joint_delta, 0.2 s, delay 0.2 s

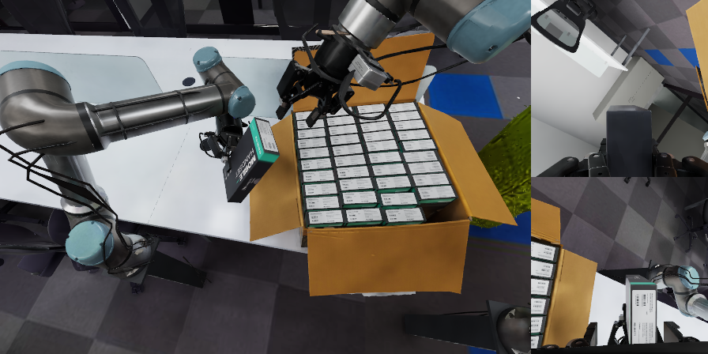R joints 136 -66 45 -81 -57 25, 277 63 505, -28 50 -82, -32 76 57, 71. L joints 45 -65 83 -24 -158 139, 243 213 334, -92 -39 -4, 34 -74 -58, 41. Camera -62 20 879, 46 18 -87, 19 -98 -10

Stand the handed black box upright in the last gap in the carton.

R504504499494499505501 L495499498499499504460
